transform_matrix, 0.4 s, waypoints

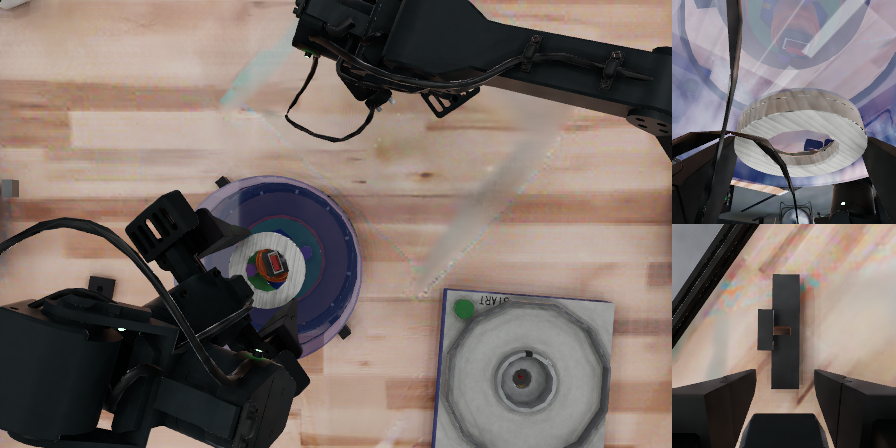R 230 -78 57, 44 -9 -89, -73 -62 -29, 40. L -37 64 237, 28 -41 -87, 82 57 0, 66. Camera 4 6 856, 0 0 -100, 1 -100 0
right matrix: 0.527 -0.727 0.440 0.230 -0.779 -0.620 -0.093 -0.078 0.340 -0.294 -0.893 0.057; gripper: 0.040
left matrix: -0.491 0.823 0.285 -0.037 0.715 0.567 -0.409 0.064 -0.498 0.003 -0.867 0.237; gripper: 0.066

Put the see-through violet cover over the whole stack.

right matrix: 0.531 -0.732 0.426 0.231 -0.778 -0.620 -0.096 -0.071 0.334 -0.281 -0.900 0.054
left matrix: -0.498 0.819 0.286 -0.036 0.710 0.574 -0.408 0.064 -0.498 0.000 -0.867 0.183; gripper: 0.025
